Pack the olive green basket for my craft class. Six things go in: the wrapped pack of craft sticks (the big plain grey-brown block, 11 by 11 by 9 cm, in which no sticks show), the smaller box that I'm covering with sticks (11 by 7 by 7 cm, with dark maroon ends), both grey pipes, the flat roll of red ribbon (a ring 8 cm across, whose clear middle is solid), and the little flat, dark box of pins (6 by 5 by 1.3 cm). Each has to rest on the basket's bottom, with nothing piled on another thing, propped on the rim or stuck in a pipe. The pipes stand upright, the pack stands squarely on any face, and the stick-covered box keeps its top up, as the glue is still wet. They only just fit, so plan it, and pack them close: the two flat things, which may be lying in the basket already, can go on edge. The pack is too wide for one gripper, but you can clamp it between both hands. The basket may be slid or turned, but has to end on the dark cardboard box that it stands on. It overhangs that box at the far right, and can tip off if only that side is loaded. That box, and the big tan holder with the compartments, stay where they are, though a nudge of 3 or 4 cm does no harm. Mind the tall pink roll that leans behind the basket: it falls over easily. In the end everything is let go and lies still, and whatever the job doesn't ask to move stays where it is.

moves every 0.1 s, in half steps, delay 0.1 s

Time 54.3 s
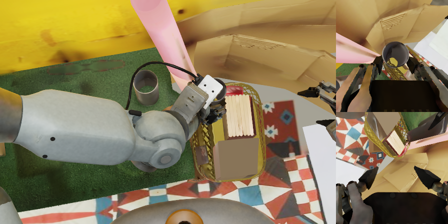C577 R584746309449582525441446559091e657643217 L531746317542577549576500435055e425637283

hold
hold
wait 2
L501518502
L503538501
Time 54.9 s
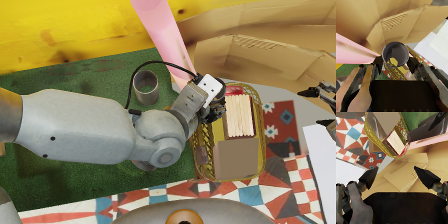C577 R584746309449582525441446559091e657643217 L532746318542576549576500435055e425638283

L502554499
L503558501
L504560502
L504564502
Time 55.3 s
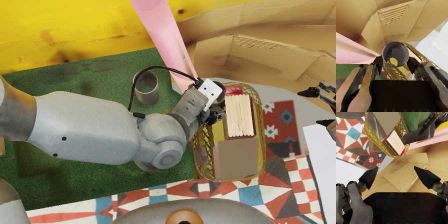C577 R584746309449582525441446559091e657643217 L533756318542576549576500435055e428644285

L502558503e506552501
L500550504e502548499
L500536504
L502524503
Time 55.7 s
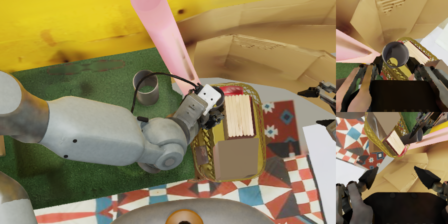C577 R584746309449582525441446559091e657643217 L533767318542576549576500435055e430653286

L503516501
L500512500
L500506500
hold
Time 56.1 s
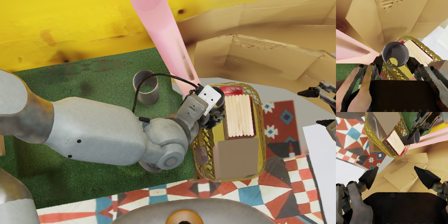C577 R584746309449582525441446559091e657643217 L533770319542576549576500435055e431655286

hold
hold
L500500500500500500514
L500500500500500500514
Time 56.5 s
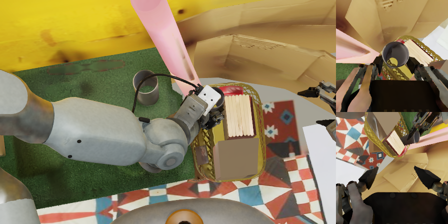C577 R584746309449582525441446559091e657643217 L533770319542576549576500435055e431655286

L500500500500500500511
hold
hold
hold
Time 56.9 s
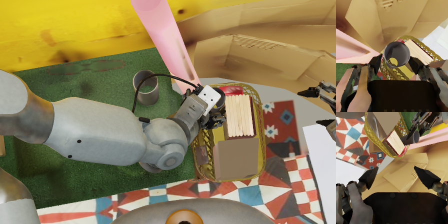C577 R584746309449582525441446559091e657643217 L533770319542576549576500435067e431655286

hold
L497486495
L492470491
L488446484
L487430480
L478424476498498504506
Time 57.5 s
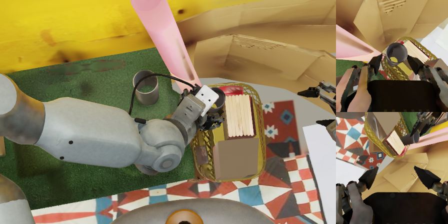C577 R584746309449582525441446559091e657643217 L531763317542576549577500436067e427650285

L464428473497492507506
L437416476495486508514e440446464
L415406473493482507511
L394422500492480503516
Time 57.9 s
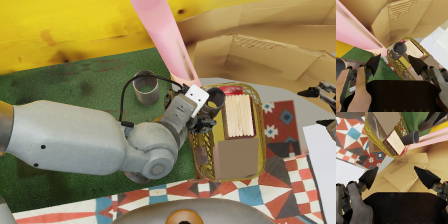C577 R584746309449582525441446559091e657643217 L520749313533580550582502442076e418640279

L385448516490482499511
L385476532488482500508
L404490535489484502500
L430494532492486505500
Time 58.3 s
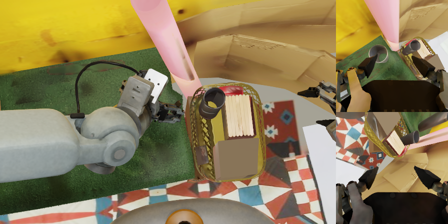C577 R584746309449582525441446559091e657643217 L498740316526584547588498453090e402631264

L448492526494490506500
L475492513498496504500
L490496506
hold
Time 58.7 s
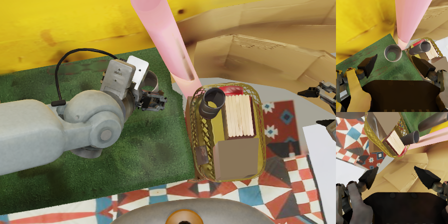C577 R584746309449582525441446559091e657643217 L490739320521587545591499458090e399629260

hold
L501520506
L503542512
L503558512
L501558513
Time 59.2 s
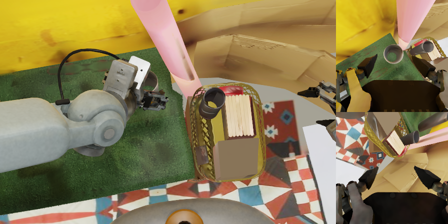C577 R584746309449582525441446559091e657643217 L490744322521586545591500458090e400631263

L502548511
L501538509
L501522506
L502512503
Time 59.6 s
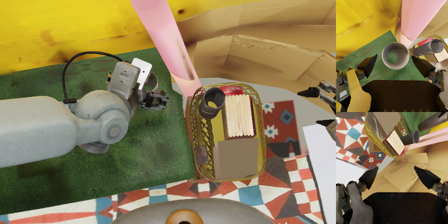C577 R584746309449582525441446559091e657643217 L491752324521587545591500458090e403636267

L501506502500500500460
L503504501500500500460
L503504501500500500464
L502502499500500500483
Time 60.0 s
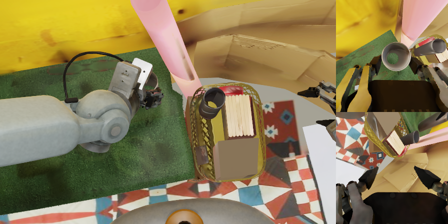C577 R584746309449582525441446559091e657643217 L491753324521587545591500458061e404636267

L500502500500500500489
L500502500500500500489
L500482500500500500489
L500462500
L525462484
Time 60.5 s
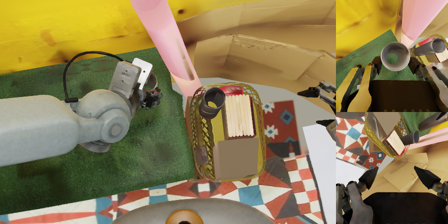C577 R584746309449582525441446559091e657643217 L490752324520587545591500458059e404636268

L553474464
L585488432
L601492420
L612496415
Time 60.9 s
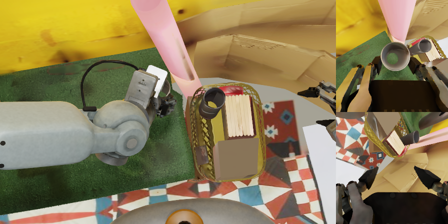C577 R584746309449582525441446559091e657643217 L501748316519587546592501460059e410635272

L615498423
L603500442499504498490
L594502458e576542542
L565502480e552540526
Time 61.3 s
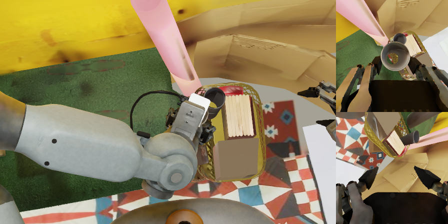C577 R584746309449582525441446559091e657643217 L522748303520587545591501458059e426641284

L550502490
L523500500
L511498503
hold
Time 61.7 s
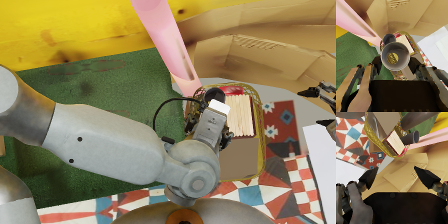C577 R584746309449582525441446559091e657643217 L530748301521587545590500457059e434646287

hold
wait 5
L503518501502502499490
L507536503
L506554499
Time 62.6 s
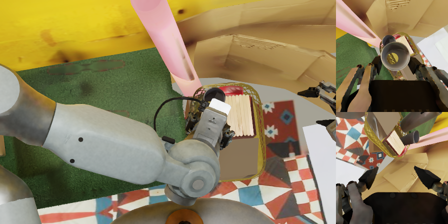C577 R584746309449582525441446559091e657643217 L531750301522586546590500457059e434648288

L509558504e510548501
L509562504e512550500
L508564502
L508556502
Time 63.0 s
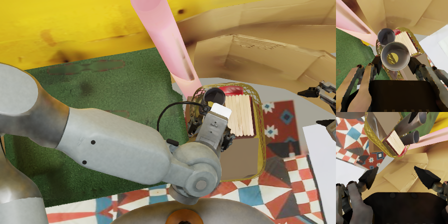C577 R584746309449582525441446559091e657643217 L533761302522586546590500457059e437656288

L505550504
L505538504
L504528502
L503518501
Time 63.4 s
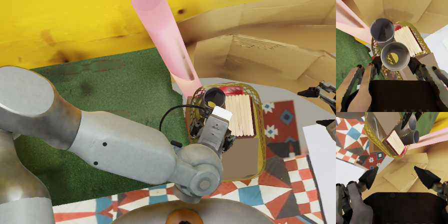C577 R584746309449582525441446559091e657643217 L534770302522586545590500457059e440662288

L500512500
L500506500
hold
hold
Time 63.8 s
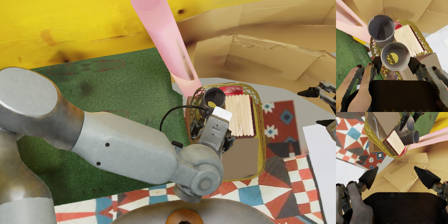C577 R584746309449582525441446559091e657643217 L535772303522586545590500457059e441663288

hold
L500502500500502500514
L500500500500502500514
L497500499498502501511
hold
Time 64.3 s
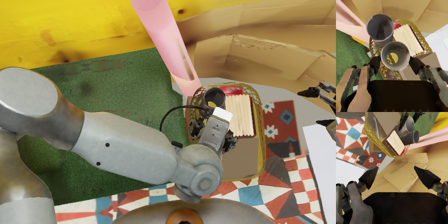C577 R584746309449582525441446559091e657643217 L535772302522586545590500456069e441663288

hold
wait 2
L498484497
L497468492
L496444486
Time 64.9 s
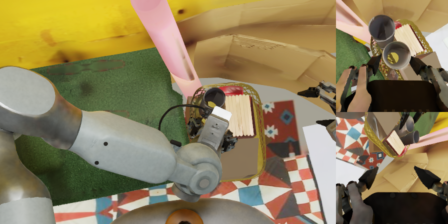C577 R584746309449582525441446559091e657643217 L534770302522587545590500456071e440661288

L494430480
L496428479502500499522
L499436479502502499522
L496442479499502498517
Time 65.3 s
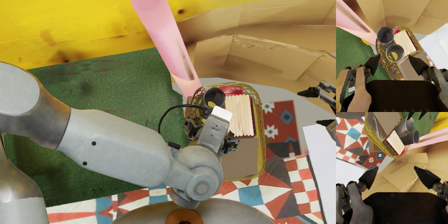C577 R584746309449582525441446559091e657643217 L532758299522587545590500457081e437655288

L494442483500500500506
L497444483
L498448482
L498470489e485490495
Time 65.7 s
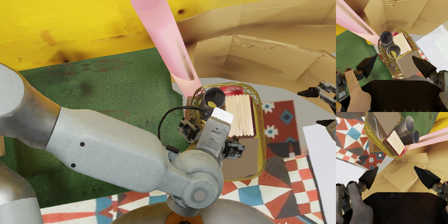C577 R584746309449582525441446559091e657643217 L531747296521587545590500457092e435649288

L500490496
hold
hold
hold
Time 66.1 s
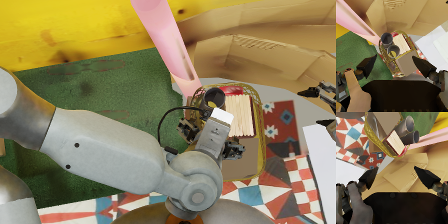C577 R584746309449582525441446559091e657643217 L531744296522586545590500457092e433648287

hold
hold
hold
hold
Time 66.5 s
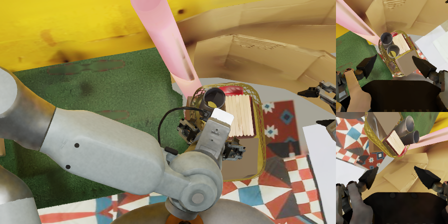C577 R584746309449582525441446559091e657643217 L531744295522587545590500456092e433648287

hold
hold
hold
hold
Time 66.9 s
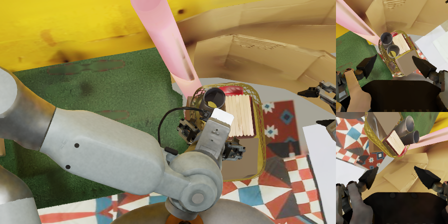C577 R584746309449582525441446559091e657643217 L531744295522587545590500456092e433648287

hold
hold
hold
hold
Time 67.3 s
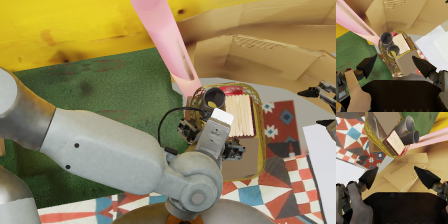C577 R584746309449582525441446559091e657643217 L531744295522587545590500456092e433648287

done
